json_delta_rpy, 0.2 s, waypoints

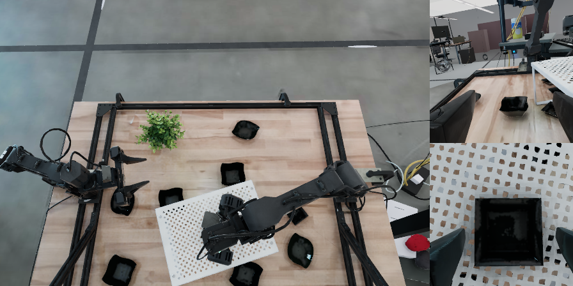R -159 4 187, 10 41 -90, 97 -24 0, 79. L 11 225 212, 20 -98 4, -97 -20 -14, 66. Camera -292 2 1054, 43 1 -90, 0 -100 -1

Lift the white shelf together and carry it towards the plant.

{"right": {"position": {"x": 0.2, "y": -6.8, "z": 8.6}, "rotation": {"roll": 0.3, "pitch": 0.8, "yaw": -0.3}, "grip": 0.83}, "left": {"position": {"x": -5.1, "y": -0.3, "z": 3.6}, "rotation": {"roll": -0.1, "pitch": -0.7, "yaw": -0.1}}}
